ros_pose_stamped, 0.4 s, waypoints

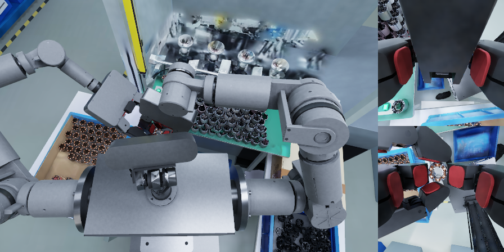R 361 50 365, 9 21 -97, -37 -90 -23, 7. L 361 49 381, -27 -67 -69, -92 40 -3, 46. Base. Head 7 48. Camera -23 -49 1216, 45 -3 -89, -1 -100 2
right_pose: {position: {x: 0.3608, y: 0.0498, z: 0.3646}, orientation: {x: -0.974, y: 0.194, z: -0.023, w: 0.111}}
right_gripper: {position: 0.0065}
left_pose: {position: {x: 0.3612, y: 0.0487, z: 0.3807}, orientation: {x: 0.498, y: -0.773, z: 0.226, w: 0.323}}
left_gripper: {position: 0.0455}
base: {forward: 0.0000, left: 0.0000, turn_left: 0.000}
head: {pan: 0.121, tilt: 0.836}

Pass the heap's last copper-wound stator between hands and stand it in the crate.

right_pose: {position: {x: 0.3601, y: 0.0504, z: 0.3651}, orientation: {x: -0.975, y: 0.190, z: -0.023, w: 0.114}}
right_gripper: {position: 0.0000}
left_pose: {position: {x: 0.3614, y: 0.0488, z: 0.3803}, orientation: {x: 0.498, y: -0.773, z: 0.226, w: 0.323}}
left_gripper: {position: 0.0211}
head: {pan: 0.120, tilt: 0.835}
